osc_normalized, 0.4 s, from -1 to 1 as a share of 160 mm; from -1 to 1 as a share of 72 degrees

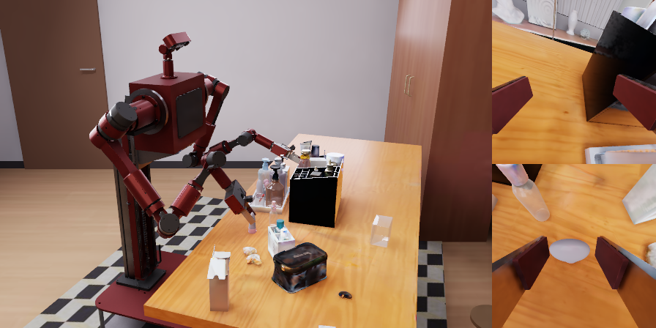R 396 -105 68, 56 17 -81, 29 -96 1, 53. L 472 409 141, 93 -3 -37, 8 -95 29, 92. Camera 944 -1679 903, -32 88 -34, 94 34 0

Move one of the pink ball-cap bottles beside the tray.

[-0.020, -0.014, 0.044, 0.000, 0.001, -0.003, -0.08, 0.000, 0.000, 0.000, 0.000, 0.000, 0.000, -0.99]
